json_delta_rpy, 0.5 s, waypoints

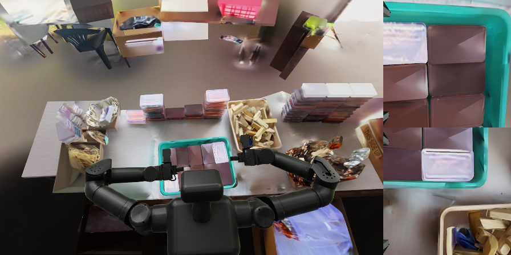R 339 -286 241, 28 1 -96, 6 -100 0, 107. L 298 144 183, 28 -11 -95, 3 -99 12, 106. Camera -41 34 1436, 46 -2 -89, -5 -100 -1

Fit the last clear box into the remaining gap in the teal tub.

{"right": {"position": {"x": -0.1, "y": 0.1, "z": -0.1}}, "left": {"position": {"x": 8.9, "y": 41.8, "z": 29.1}, "rotation": {"roll": -1.1, "pitch": -1.5, "yaw": 0.5}}}
